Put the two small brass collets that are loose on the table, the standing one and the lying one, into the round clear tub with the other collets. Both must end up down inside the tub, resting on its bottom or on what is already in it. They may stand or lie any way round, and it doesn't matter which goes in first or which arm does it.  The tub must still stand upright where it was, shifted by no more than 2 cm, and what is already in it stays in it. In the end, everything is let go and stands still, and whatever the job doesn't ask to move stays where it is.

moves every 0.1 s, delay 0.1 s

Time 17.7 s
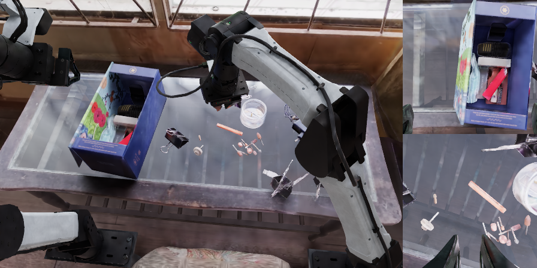C560 R508656352494599508597503525020 L425610345505588547599500489098

R464513487501503502500
R471511491501503501500
R474518494500503501500
R481521498500503500500
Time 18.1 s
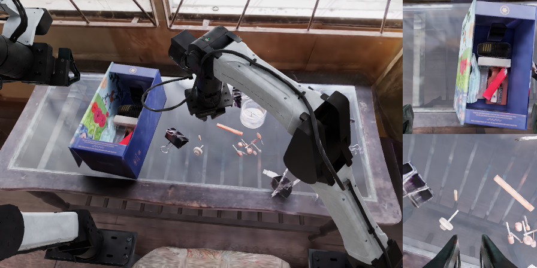C560 R500660349495600507597503525020 L425610345505588547599500489098

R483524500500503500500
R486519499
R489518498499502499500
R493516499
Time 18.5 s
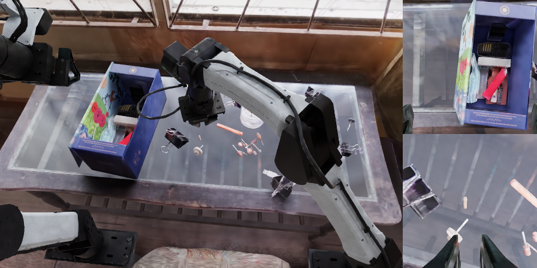C560 R496667348495600506597503524020 L425610345505588547599500489098

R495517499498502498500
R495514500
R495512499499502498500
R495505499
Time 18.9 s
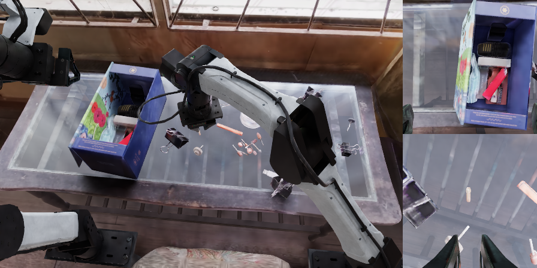C560 R496673348498600504597501524020 L425610345505588547599500489098

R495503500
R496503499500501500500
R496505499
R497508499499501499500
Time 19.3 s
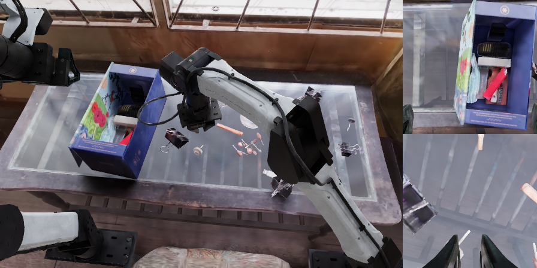C560 R495675349498600504597501523020 L425610345505588547599500489098

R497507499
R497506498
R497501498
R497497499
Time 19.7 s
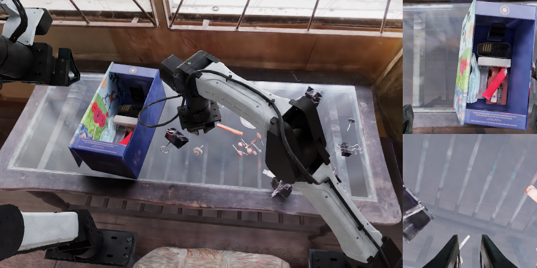C560 R496677348499600502597500523020 L425610345505588547599500489098

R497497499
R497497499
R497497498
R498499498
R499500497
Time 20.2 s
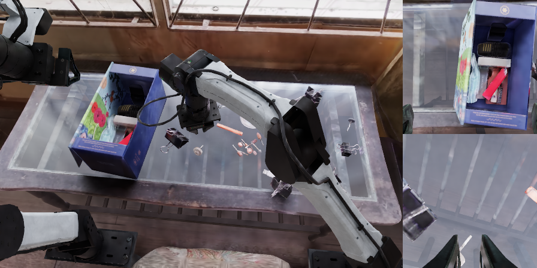C560 R495676349498600503597501523020 L425610345505588547599500489098

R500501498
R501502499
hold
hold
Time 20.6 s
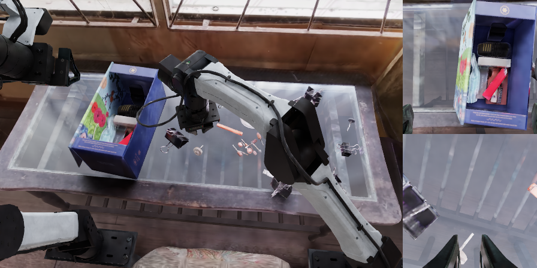C560 R495676348499600503597500522020 L425610345505588547599500489098

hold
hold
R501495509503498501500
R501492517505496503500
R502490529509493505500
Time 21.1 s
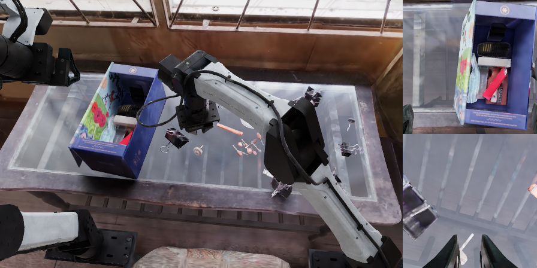C560 R494676348499600503597501523020 L425610345505588547599500489098

R502490539512491507500
R503492535510492506500
R503493535511492507500
R501495532511491507500
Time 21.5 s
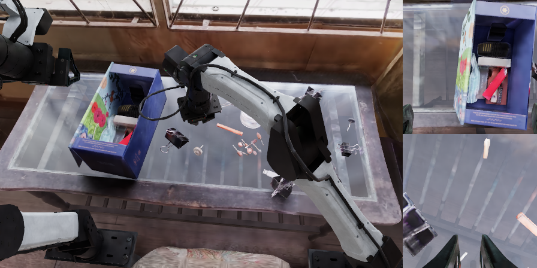C560 R495675356494599510596503528020 L425610345505588547599500489098

R500496531512491507500
R497487525511493507500
R496482525511494508500
R496478525511495508500
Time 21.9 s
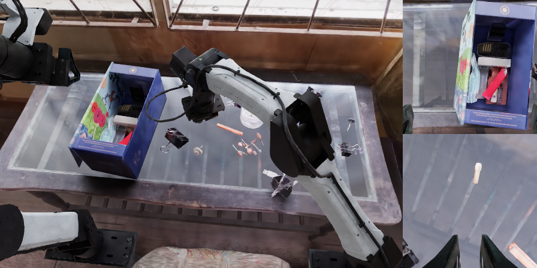C560 R496680362491599513594504534020 L425610345505588547599500489098

R498480523510495508500
R499481520509496507500
R499481518508496507500
R497480517507497506500
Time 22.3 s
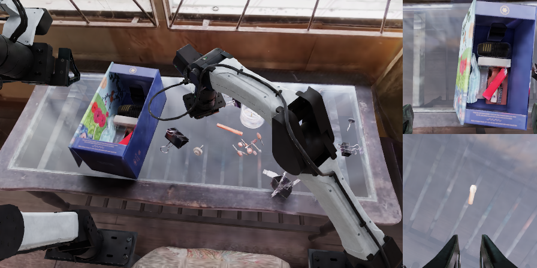C560 R496682366488598517593504537020 L425610345505588547599500489098

R496479517506497506500
R497480516506498506500
R497483514505498505500
R500490509503498503500
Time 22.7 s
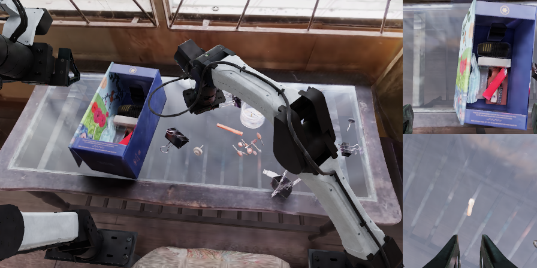C560 R496679369486597521592505539020 L425610345505588547599500489098

R499490508503498503500
R499491507502499503500
R499491507502499503500
R499491506502499503500
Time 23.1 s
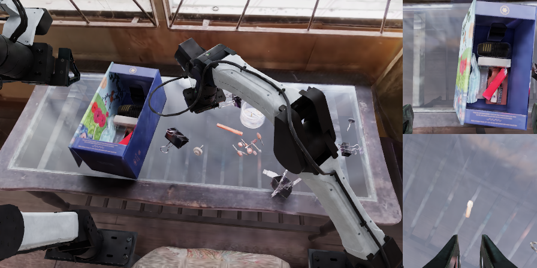C560 R496678370485596522592505539020 L425610345505588547599500489098

R500494505502499503500
R500496504
R499496502
R498494500
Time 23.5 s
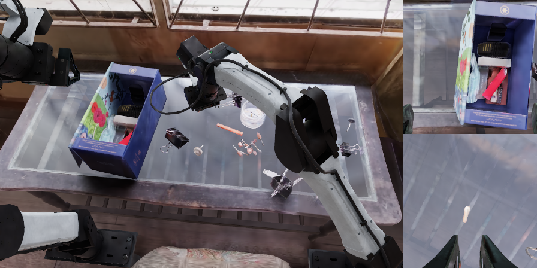C560 R496679371484596522592506540020 L425610345505588547599500489098

R498492500
R499491500
R499491500
R499494500
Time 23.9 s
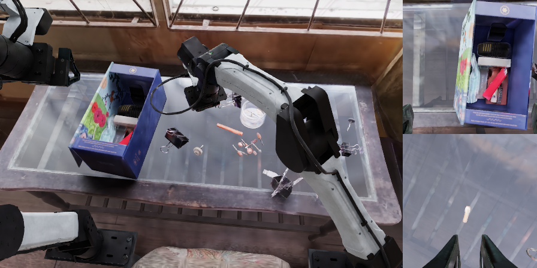C560 R496677371482596523591507540020 L425610345505588547599500489098

hold
R500502499
R501503499
R501503499
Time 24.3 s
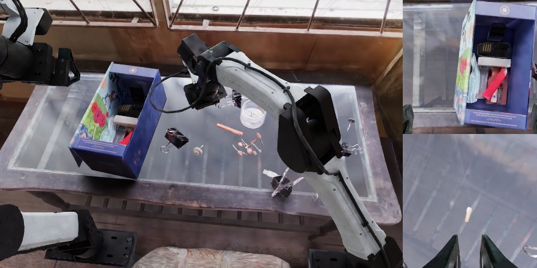C560 R496676371482595524591507540020 L425610345505588547599500489098

R501503500
R501503499
R501503499
R500503499
R501503500
R501503500
R499508502
R497513503498500498500
R495519505
R495524506
R499529502497500497500
R500527501497500498500
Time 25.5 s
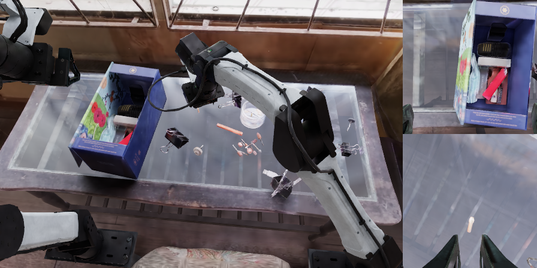C560 R494678373482595524591507540020 L425610345505588547599500489098

R499522502
R497519504
R497519504
R497520504
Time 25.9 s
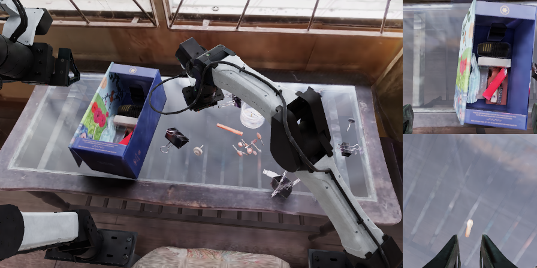C560 R494682373483596523591507540020 L425610345505588547599500489098

R497519504
R496517504
R497515504
R497513504
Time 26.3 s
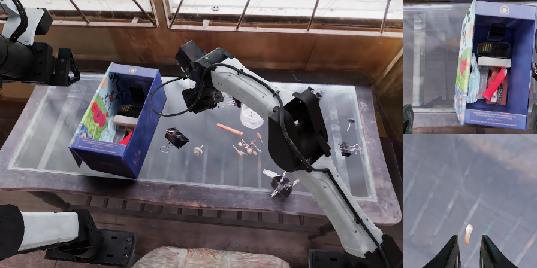C560 R494684373483596522591507540020 L425610345505588547599500489098

R497511504
R497511503
R498511503
R498511503
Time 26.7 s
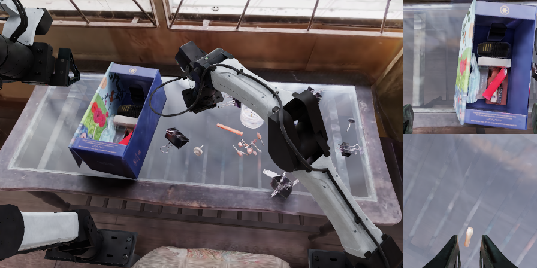C560 R494685374483596523591507540020 L425610345505588547599500489098

R498510502
R499506501500500499495
R500505500499500499495
R501505499499500499492
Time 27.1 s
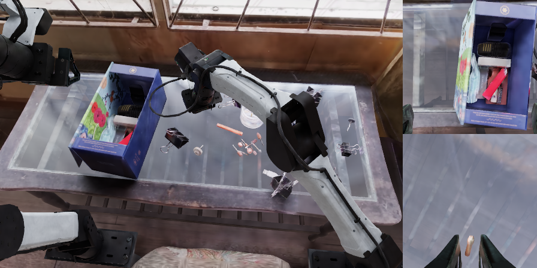C560 R493686375482596523591507540016 L425610345505588547599500489098

R502505498499500499493
R503505496498500499494
R502505496498500499495
R502505496498500499495
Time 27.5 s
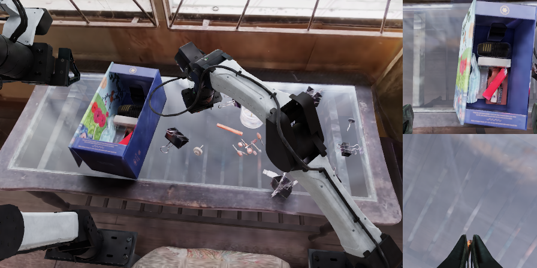C560 R493686376483596524592507540006 L425610345505588547599500489098

R502504496498500499495
R502505496
R502505496
R502504496498500499506
R502504496
R502504496
R502504496
R502504496
R502504496
R502504496
R502504496
R502504496
R502504496
R502504496
R502504496
R502504496
R503496494
R505488492
R507475490
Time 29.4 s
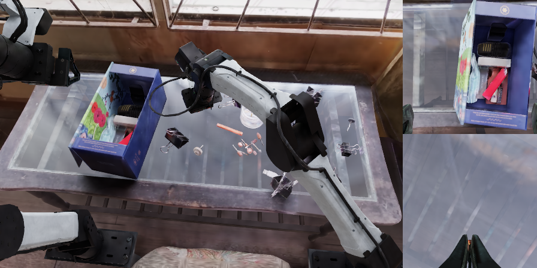C560 R493686376482595524592507540005 L425610345505588547599500489098

R509462487
R511444484500500500500
R511425485503500502500
R505427493506500504500
